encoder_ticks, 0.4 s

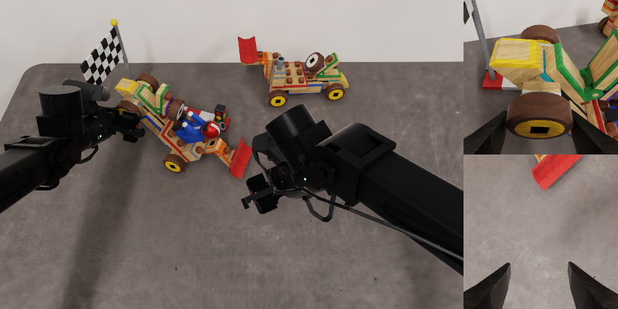R joints 33 93 79 -50 1 8, 335 -95 156, 36 23 -91, 42 -90 -6, 49. L joints -8 107 73 5 15 5, 533 195 151, 79 -35 -50, -37 -93 6, 51. Camera 19 -5 714, 58 -3 -81, -4 -100 0
2428,3105,2952,1475,2057,2141,49,1961,3270,2879,2107,2213,2101,51

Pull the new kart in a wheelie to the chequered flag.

2428,3105,2952,1475,2057,2141,48,1985,3284,2898,2096,2238,2123,45
